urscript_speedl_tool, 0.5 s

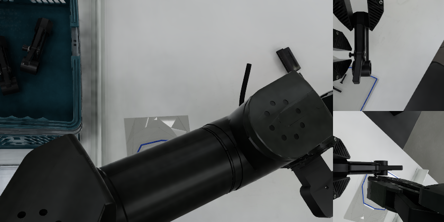R 364 724 150, -56 76 -33, -56 -6 83, 30. L 298 707 140, 8 100 -3, -84 5 -54, 14. Camera 846, 23 93 28, 97 -24 0

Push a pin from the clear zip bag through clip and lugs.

speedl(in_tool([0.000, 0.000, 0.000, 0.00, 0.00, 0.00]), a=5) # right
rq_move(255) # right
speedl(in_tool([0.006, 0.001, 0.004, 0.01, 0.14, 0.01]), a=5) # left
rq_move(255) # left
